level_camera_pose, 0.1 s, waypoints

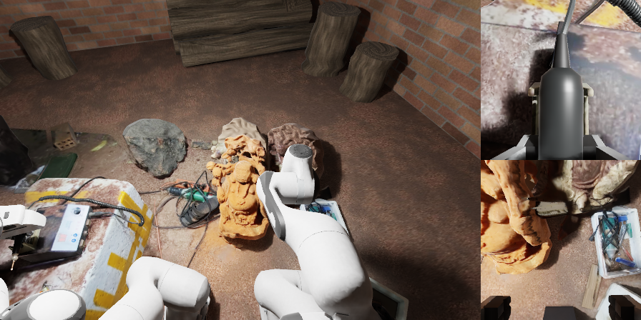R 188 786 452, 2 100 3, 100 -2 -4, 77. L -739 750 278, -2 100 9, 95 0 30, 29. Camera 1259, 0 78 63, 100 0 0
R547696363502600503600498496077 L315688319498600509595500530029

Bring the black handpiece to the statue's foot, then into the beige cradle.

L316687320498600509595499530031
